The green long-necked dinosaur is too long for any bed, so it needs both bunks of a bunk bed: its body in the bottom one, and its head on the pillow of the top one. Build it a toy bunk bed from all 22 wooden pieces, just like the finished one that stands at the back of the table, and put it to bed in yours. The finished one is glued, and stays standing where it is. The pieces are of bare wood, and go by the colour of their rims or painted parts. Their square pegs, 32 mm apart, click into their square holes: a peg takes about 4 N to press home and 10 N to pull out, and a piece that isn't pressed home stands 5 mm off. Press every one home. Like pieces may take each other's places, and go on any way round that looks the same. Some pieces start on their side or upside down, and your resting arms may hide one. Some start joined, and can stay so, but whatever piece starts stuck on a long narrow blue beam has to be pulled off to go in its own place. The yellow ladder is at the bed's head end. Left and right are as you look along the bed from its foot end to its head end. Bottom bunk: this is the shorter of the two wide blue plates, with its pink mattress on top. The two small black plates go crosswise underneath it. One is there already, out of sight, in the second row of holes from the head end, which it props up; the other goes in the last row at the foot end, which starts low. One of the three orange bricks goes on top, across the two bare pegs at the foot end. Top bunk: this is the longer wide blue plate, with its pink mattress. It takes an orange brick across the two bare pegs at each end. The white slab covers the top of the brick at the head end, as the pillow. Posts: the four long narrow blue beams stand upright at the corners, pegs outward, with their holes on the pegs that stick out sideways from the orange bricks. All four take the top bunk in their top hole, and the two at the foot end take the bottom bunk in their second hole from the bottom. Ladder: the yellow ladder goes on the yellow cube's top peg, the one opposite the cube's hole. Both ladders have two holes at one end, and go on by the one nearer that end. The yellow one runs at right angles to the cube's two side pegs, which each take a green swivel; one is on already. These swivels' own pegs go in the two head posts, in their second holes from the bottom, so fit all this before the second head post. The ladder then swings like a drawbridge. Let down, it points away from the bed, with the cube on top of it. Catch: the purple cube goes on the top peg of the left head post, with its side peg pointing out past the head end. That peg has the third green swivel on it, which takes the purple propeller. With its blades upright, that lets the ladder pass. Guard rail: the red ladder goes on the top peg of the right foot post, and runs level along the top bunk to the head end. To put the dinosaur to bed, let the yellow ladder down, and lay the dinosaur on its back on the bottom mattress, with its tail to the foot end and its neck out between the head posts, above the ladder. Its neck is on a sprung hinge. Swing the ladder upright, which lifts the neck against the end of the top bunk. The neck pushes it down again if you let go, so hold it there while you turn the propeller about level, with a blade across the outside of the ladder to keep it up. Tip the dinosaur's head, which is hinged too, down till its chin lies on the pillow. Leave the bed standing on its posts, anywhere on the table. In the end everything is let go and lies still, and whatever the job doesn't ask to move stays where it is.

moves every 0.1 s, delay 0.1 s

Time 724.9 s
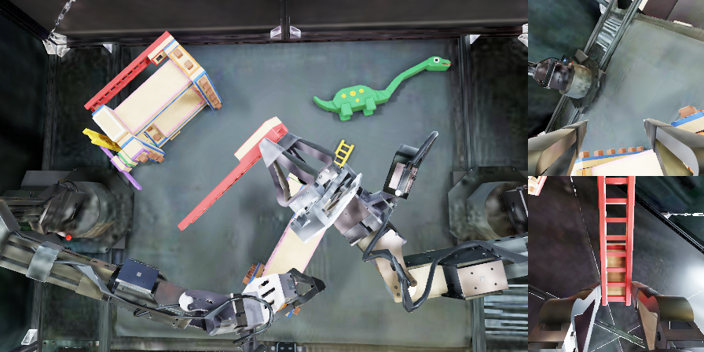C584 R498599269435494576457421457031 L514655213584554493551429549053

R497478483507501489490 L493487480488507494500
R496474482509501486490 L491484475486509493500
R496472476511500483490 L488475470482511491500
R497474474510499482490 L486472470481511490500
